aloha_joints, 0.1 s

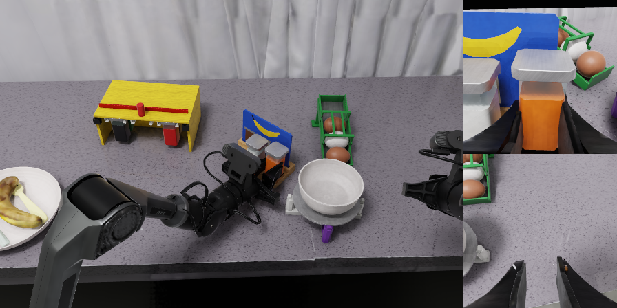R joints -25 45 -50 15 54 -18, 232 -351 186, 73 -14 -66, -18 -98 0, 23. L joints -42 121 -65 2 -44 -1, 421 -90 45, 73 -67 -12, -67 -74 0, 32. Camera -251 0 726, 72 0 -69, 0 -100 0
[-0.726, 2.109, -1.141, 0.031, -0.773, -0.025, 0.32, -0.443, 0.778, -0.875, 0.258, 0.941, -0.314, 0.23]

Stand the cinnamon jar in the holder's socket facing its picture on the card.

[-0.727, 2.121, -1.139, 0.027, -0.781, -0.026, 0.00, -0.443, 0.778, -0.875, 0.258, 0.941, -0.314, 0.24]
